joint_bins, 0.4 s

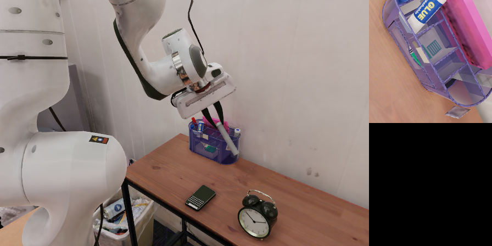R joints 43 13 -35 -131 -34 157 29, 588 50 196, 32 -24 -92, 76 -52 40, 20. Camera -120 -385 653, 68 56 -48, 62 -78 -3

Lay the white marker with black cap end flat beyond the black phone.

135 143 130 131 105 115 111 43
